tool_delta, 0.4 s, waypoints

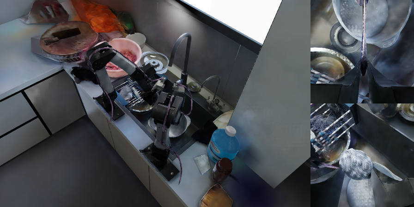R 98 1078 871, -4 38 92, 99 16 -2, 49. L -22 1121 900, 55 75 -37, -26 -27 -93, 12. Camera 1328, 0 78 62, 100 0 0

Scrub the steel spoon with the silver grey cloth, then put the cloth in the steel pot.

R482480509506496498458 L500500500500500500488
